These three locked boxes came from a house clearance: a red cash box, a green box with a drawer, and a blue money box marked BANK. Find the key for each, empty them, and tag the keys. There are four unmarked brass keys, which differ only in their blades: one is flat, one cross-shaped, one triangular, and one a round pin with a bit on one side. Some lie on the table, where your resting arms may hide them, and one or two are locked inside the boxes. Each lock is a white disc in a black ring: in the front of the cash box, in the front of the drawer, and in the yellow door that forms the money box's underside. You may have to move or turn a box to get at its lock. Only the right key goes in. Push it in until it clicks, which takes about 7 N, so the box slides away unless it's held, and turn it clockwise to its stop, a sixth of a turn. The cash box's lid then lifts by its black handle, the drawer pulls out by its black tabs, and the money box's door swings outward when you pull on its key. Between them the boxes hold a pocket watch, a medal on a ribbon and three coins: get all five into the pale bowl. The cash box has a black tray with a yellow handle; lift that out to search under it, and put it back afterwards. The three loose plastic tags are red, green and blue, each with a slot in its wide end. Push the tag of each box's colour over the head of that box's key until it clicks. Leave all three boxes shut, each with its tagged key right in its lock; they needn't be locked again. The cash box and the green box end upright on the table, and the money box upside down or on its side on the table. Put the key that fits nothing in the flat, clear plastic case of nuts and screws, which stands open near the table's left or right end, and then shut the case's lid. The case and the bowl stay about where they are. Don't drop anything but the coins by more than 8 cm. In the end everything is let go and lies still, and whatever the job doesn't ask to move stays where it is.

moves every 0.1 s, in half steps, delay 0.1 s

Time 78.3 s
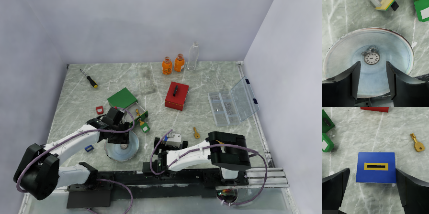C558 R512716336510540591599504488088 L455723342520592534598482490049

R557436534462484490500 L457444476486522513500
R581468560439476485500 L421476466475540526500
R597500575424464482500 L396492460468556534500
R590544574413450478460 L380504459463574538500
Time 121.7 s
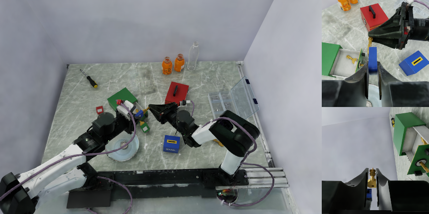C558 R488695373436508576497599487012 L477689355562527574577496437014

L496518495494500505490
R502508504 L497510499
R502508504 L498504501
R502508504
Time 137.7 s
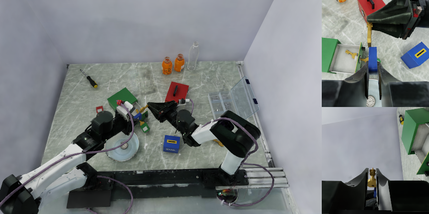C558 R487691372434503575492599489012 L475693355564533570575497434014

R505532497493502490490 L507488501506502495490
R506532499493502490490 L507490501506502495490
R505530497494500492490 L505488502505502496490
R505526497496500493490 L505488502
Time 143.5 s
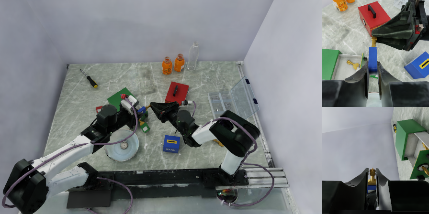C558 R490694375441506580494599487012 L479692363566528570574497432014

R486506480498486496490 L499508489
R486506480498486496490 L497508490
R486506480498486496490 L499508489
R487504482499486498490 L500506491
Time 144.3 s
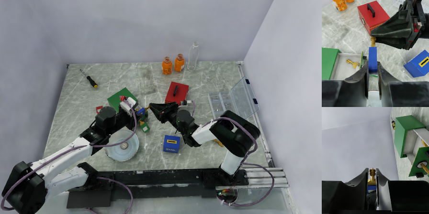C558 R489695374438509578496599486012 L478693362566528570573497432014

R494494492503494501490
R494496492503494501490
R494496492
R494496492
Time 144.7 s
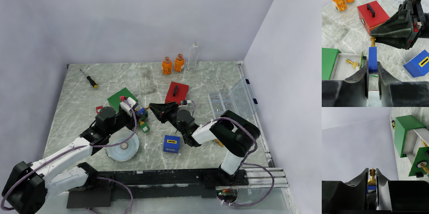C558 R489695374438509578496599486012 L478693361566528569573497432014

R494496492
R494496492
R494496492
R494496492 L501496502
R487494482 L511492513
R478492473 L520488522
R478492473 L520488522
R478488473502496504490 L517482521
R483482479504492507490 L504478505
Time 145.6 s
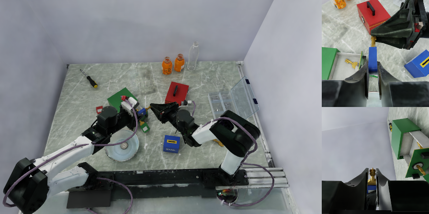C558 R490697375440511579498599485012 L479695363566529569573496432014

R489482487504490507490 L495482494
R488482486504490507490 L495482494
R488486486504490507490 L495486494
R489494487502492504490 L498494496
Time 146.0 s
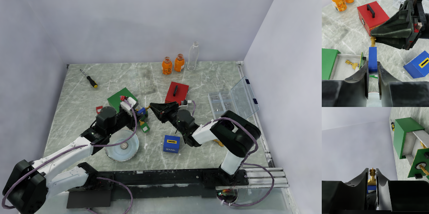C558 R490694374439508578496599487012 L479693362567526570573497432014

R492500488499494503490
R492502488498494501490
R492502488498494501490
R492502488498494501490
R492502488498494501490
R492502488498494501490
R492502488498494501490
R492502488498494501490
R492502488498494501490
R492502488498494501490
R492502488498494501490
R492502488498494501490
R480500478498494501490 L510498511
R470498466498494501490 L521492525
R471498468498494501490 L521492525
R471490468500492504490 L520482522
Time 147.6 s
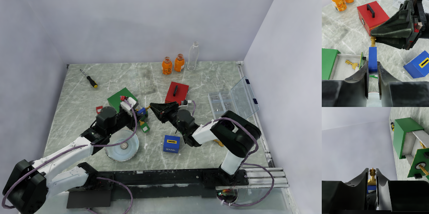C558 R491697375441512580499599485012 L479695363566530569573496432014

R476480474504488509490 L504476503
R485482483504486509490 L490480489
R485482483504486509490 L492480488
R485488483502486508490 L493488490
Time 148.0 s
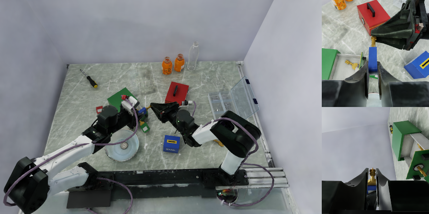C558 R490696375440510580498599486012 L479694362566528569573496432014

R489498487500490504490 L498496496
R492502488499492503490
R492502488498494501490
R492502488499494503490
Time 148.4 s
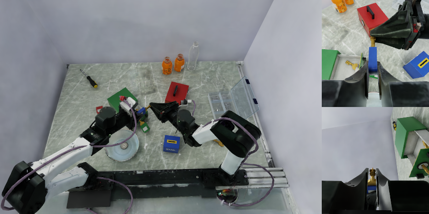C558 R490694374438508578496599488012 L479693362567526570573497431014

R492504488498494501490
R492502488498494501490
R492502488498494501490
R492504488498494501490
R492502488499494503490
R492504488498494501490
R492504488498494501490
R492502488498494501490
R492504488498494501490
R493504490498494501490 L487500486
R492504488498494501490 L475498472
R493502490499494503490 L462498459
R498506496 L456498452
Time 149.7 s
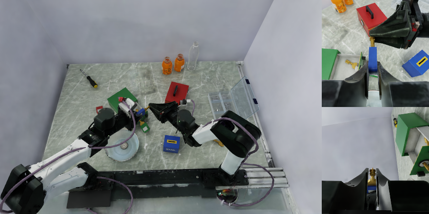C558 R487693372433506574495599488012 L477691358568525569572497431014

R507514510495508498490 L467504456495498504490
R518522522494516496490 L478512460494498505490
R526528534492520493490 L494518465492498506490
R530528539494524492490 L505520469490498507490
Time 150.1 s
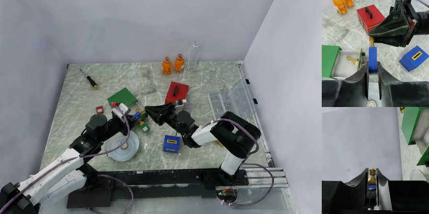C558 R484691367427503568493599488012 L474689353567522570572498431014

R531528540494524492490 L504520476489498505490
R532528542494526492490 L505520479489502505490
R531526540494526492490 L506520490488506504490
R531526540494524492490 L510520502488506504490
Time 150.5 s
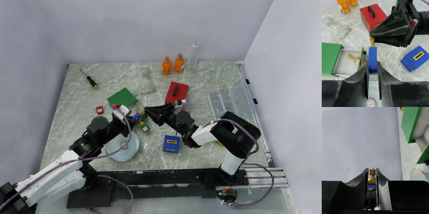C558 R484691367426503567494599488012 L474689353565523573575500434014

R531524540496524493490 L513520509490506503490
R527518536497524495490 L516514510492508502490
R521510530501520497490 L511508504494510501490
R518504522502518499490 L505502497494510501490
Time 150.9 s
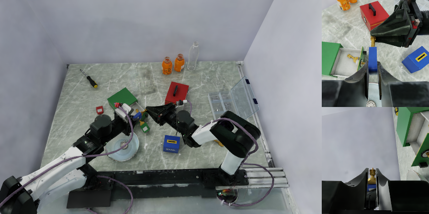C558 R485694369429507570496599486012 L475692356564525573575498434014

R516500519502514499490 L504498494494510501490
R514498515502512499490 L503498492496508502490
R499492498 L507498488495510503490
R471464468508482512490 L502508490492506506490
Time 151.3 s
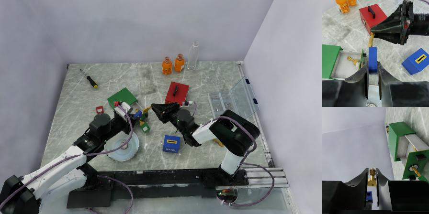C558 R493701377444516581502598482012 L475690356566521572574497433014

R459446462511476517490 L499518489488504508490
R462446463511476517490 L497520490488504508490
R467448469511478517490 L496524491487504511490
R476452478510482515490 L493530490487502511490
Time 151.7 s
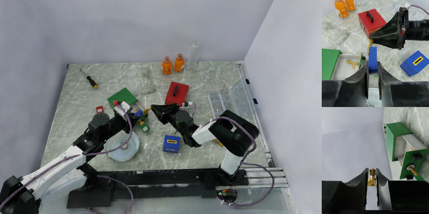C558 R490700374441514579501599483012 L476688356568520571572497431014

R483460484509486513490 L491534491487500511490
R488470490504490509490 L492536493487500509490
R493480495503494505490 L493530495490498507490
R497490499 L494520496494498505490
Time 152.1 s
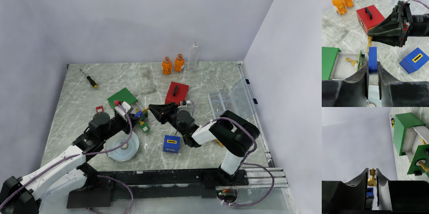C558 R488695372435508576497599487012 L476690355568525569572497431014

L496512497
R500504504 L497506499
R500504504
R500504504
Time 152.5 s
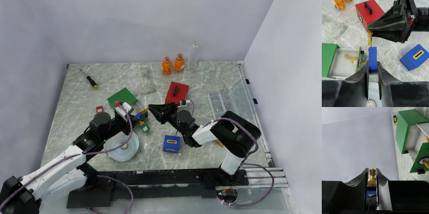C558 R488694372434507575496599487012 L475692355567527569572497431014

R500504504
R500504504
R500504504
R500506504
R501508502
R500508500
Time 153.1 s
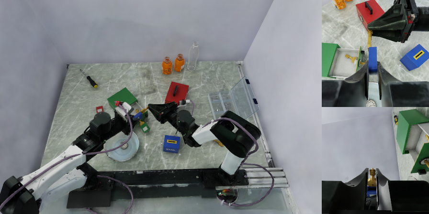C558 R488694372434507575495599487012 L475692355567527569573497431014

R500508500
R501508502
R501506502
R501504502
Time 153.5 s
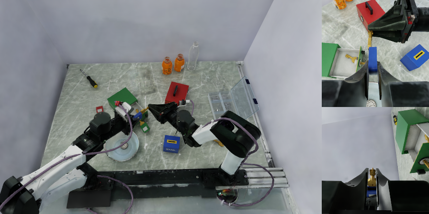C558 R488694372434507575496599487012 L475692355567527569573497431014

R501504502
R501504502
L496500502498500496490
L490496503497500495490
L493496504497500495490
L495496504
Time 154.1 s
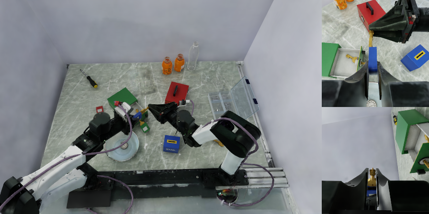C558 R488694372434507575496599487012 L474691356566526571574497433014

L503500501496504497490
L508502503496506497490
L510502506496504497490
L513502509496504497490
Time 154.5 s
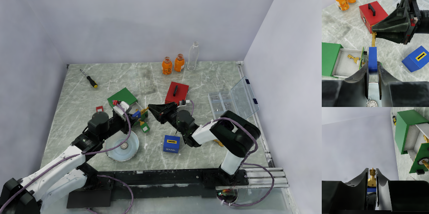C558 R488695372435508575496599486012 L474692357566526571574496432014

L516500510496504497490
L520496513
L520490513
L520486514
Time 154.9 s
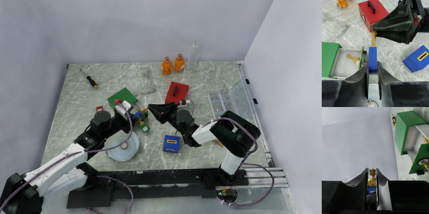C558 R488695373436508576496599486012 L475694358566528570573496432014

R498498496 L517478512502502495490
R497494495 L516476510502502495490
R496492493 L512476507
R495492494 L511476508
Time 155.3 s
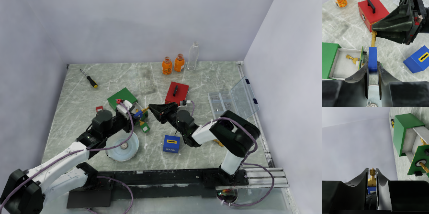C558 R489696373437509577497599486012 L475695359566528570573496432014

R495492494 L511476508
R497492495 L511476508
R497492495 L510478506
R496494493 L506480504
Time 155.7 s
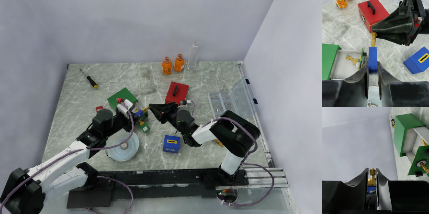C558 R489695374437508577496599487012 L476693360566528570573496432014

R494498492 L505484502
R494502492 L504490500
R494504492 L504492500
R495504494 L504494498
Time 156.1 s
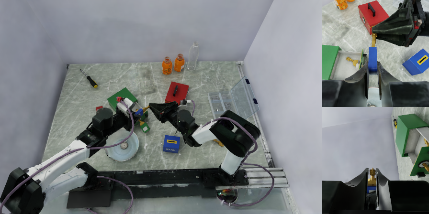C558 R489694374437507577495599487012 L476692360566527570574495432014

R495504494 L504494498
R495504494 L504494498
R496504493 L502494499
R499504498
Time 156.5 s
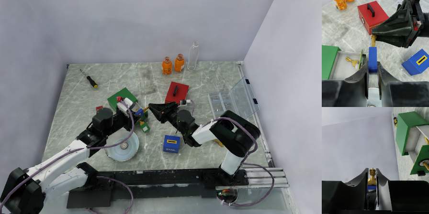C558 R488694372434507575495599487012 L477692360567527569573494432014

R503504501 L501496502
R505504506 L499496503
R505504506 L499496503
R505504506 L499496503
R505504506 L499496503
R505504506 L499496503
R505504506 L499496503
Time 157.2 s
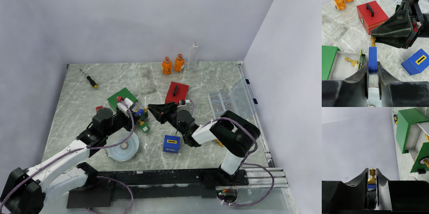C558 R488694372434507575496599487012 L477692359567527569573494432014

R505504506 L506496508
R505504506 L512496514
R504504505 L512496514
L510494511
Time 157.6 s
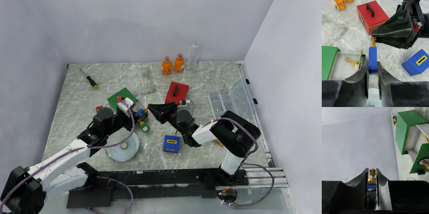C558 R489695373436508576496599486012 L477693361567528569573494432014

L504492503
R498496496 L498492496
R498496496 L498492496
R498496496 L498492496
R498498496 L498492496
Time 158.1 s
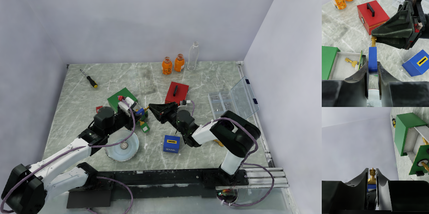C558 R489694373436508577496599486012 L477693361567528569573494432014

R498500496 L499494498
R498502496 L499496498
R498506496
R498508496
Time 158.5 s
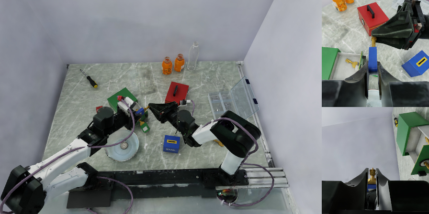C558 R489693373436506576495599487012 L477692361567527569573494432014

R499508498
R499508498
R499508498
R499508498
R499508498
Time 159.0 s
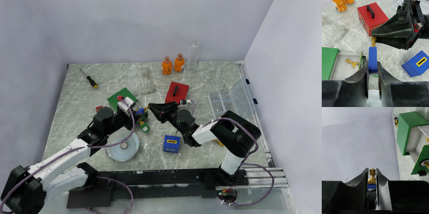C558 R489693373435506576495599487012 L477692360567527569573494432014

R499508498
R499508498
R499508498499500498521
R499508498499500498521 L501500502
R515506481497500499520
R536496473499506503500 L499512498
R552496457496504500540 L499512498495500504490
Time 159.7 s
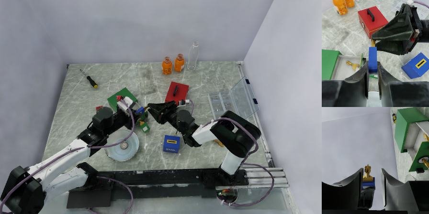C558 R489695370433508574497599487032 L478690360568524569572495431014

R558494447494502496540 L496512502
R549494460487494486540 L495512503495498504490
R540492473480488478518 L495514503495498503490
R538508477466476463513 L496514500495498503490
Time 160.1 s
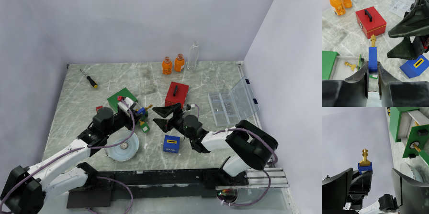C558 R494694361429514569503599483080 L479690360569524569571495430014

R539530479455468449500 L496512500495498503490
R537540475448460441500 L496510500
R537556462443454434500 L496510500
R543572448439450430500 L497508499
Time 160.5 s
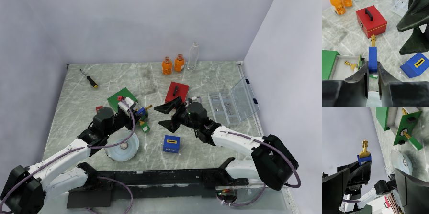C558 R498693358423542548530590469088 L478691360568525569572495431014

R549578440436448429500 L497506499
R553578440436448429500
R557574439438450428500
R560568437441448429500
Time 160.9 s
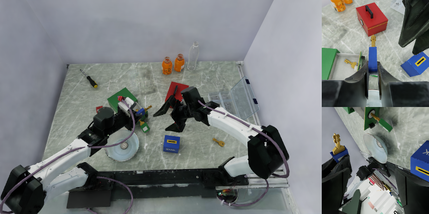C558 R501700352431571515562568461088 L478692360568527569572494431014

R565562437443448430500
R567558438446448431500
R567554438449450432500
R565546441456454437500
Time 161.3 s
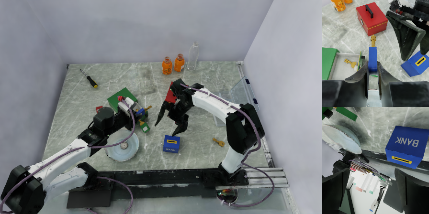C558 R506709345459587474589533468088 L478692360568527569572494431014

R562540449462458441500
R557528463473468451500
R552522474479476457500
R544512485489486468500
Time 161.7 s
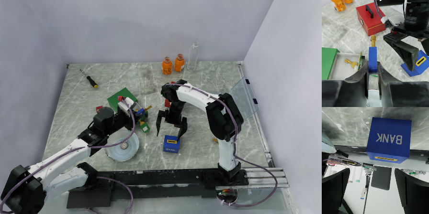C558 R510714339482586453598512483088 L478692360567527569572494431014

R538506495496492473500
R531504500501496479500
R526504503502498481500
R522504505503500483500
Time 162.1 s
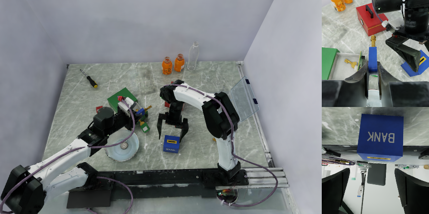C558 R511715337486585450599507486088 L478692360567527569572494431014

R522504505503500483500
R520504504502500486500
R515504504501502488500
R509504505500502491500
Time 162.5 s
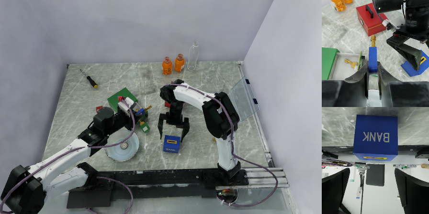C558 R513714337491586451599504487088 L478692360567527569572494431014

R504504503499504494500
hold
hold
hold
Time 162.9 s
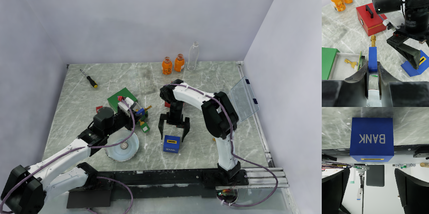C558 R514715338494587451599500487088 L478692360567527569572494431014

hold
R499520498
R500542500
R500562500
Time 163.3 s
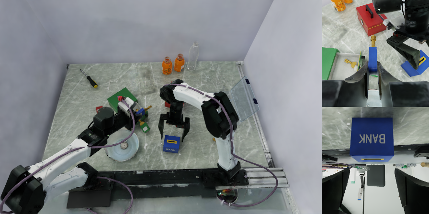C558 R514716338493587451599500486088 L478692360567527569572494431014

R502578499
R500570500
R497558504
R497536504504500505500
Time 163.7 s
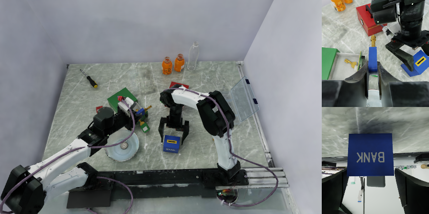C558 R514725338495586449599498486088 L478692360567527569572494431014

R498524501
R499516498
R501512497
R503510496
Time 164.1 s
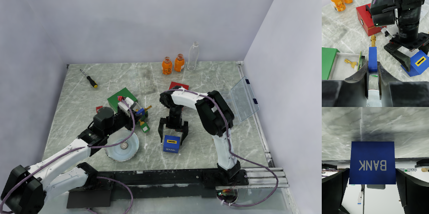C558 R514727338493587451599500486088 L478692360567527569572494431014

R503510496
R503508496
R501504497
hold
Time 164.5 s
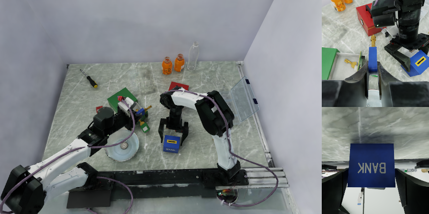C558 R514728338493587451599500486088 L478692360567527569572494431014

hold
hold
hold
R500498500498500501460
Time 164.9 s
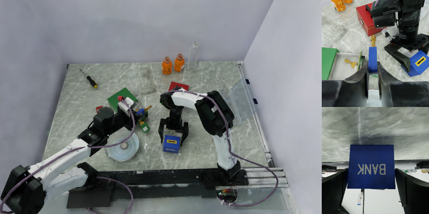C558 R514728338493587451599500486088 L478692360567527569572494431014

R500498500498500501460
R500498500498500501460
R500498500500500500460
R500498500500500500460
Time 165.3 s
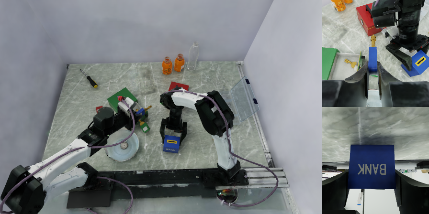C558 R514728338493587451599500486074 L478692360567527569572494431014

R500498500500500500460
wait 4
R500490500 L498486483500512500490
R500482500 L498474465498524501490
R500460500 L496456437495542504490
